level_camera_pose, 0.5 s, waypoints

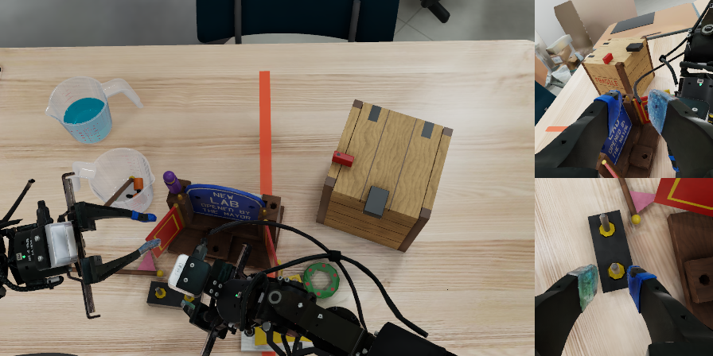R -109 815 196, -66 70 25, 35 0 94, 23. L -131 623 225, 97 7 24, 21 31 -93, 22. Camera 865, 0 90 43, 100 0 0
R473704299434570525535500594023 L467656306597507524521531407022

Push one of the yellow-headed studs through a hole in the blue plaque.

R471706299433571524534501594000 L467656306597507524521531407023
